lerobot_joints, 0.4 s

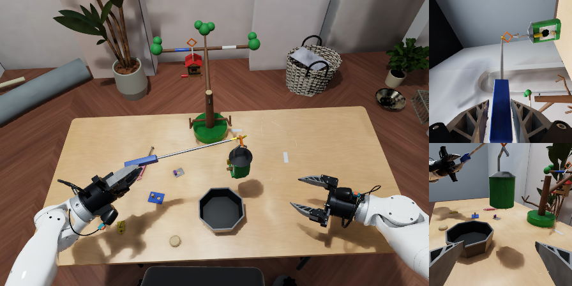R joints -69 -21 40 -78 63 -26 57, 407 -241 152, 38 90 -20, 92 -39 0, 79. L joints 104 -45 -92 -97 63 -45 31, 427 196 266, 57 -79 22, 21 -12 -97, 22. Camera 5 -15 974, 57 1 -82, 1 -100 -1
{"right_j1.pos": -69.4, "right_j2.pos": -20.6, "right_j3.pos": 40.0, "right_j4.pos": -78.3, "right_j5.pos": 62.9, "right_j6.pos": -25.9, "right_j7.pos": 57.2, "right_grip.pos": 97, "left_j1.pos": 104.5, "left_j2.pos": -44.5, "left_j3.pos": -92.0, "left_j4.pos": -97.3, "left_j5.pos": 62.9, "left_j6.pos": -45.2, "left_j7.pos": 31.0, "left_grip.pos": 27}

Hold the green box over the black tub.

{"right_j1.pos": -60.6, "right_j2.pos": -25.8, "right_j3.pos": 38.9, "right_j4.pos": -78.6, "right_j5.pos": 54.4, "right_j6.pos": -17.3, "right_j7.pos": 64.3, "right_grip.pos": 98, "left_j1.pos": 109.2, "left_j2.pos": -37.4, "left_j3.pos": -89.4, "left_j4.pos": -94.5, "left_j5.pos": 69.1, "left_j6.pos": -46.2, "left_j7.pos": 46.0, "left_grip.pos": 0}
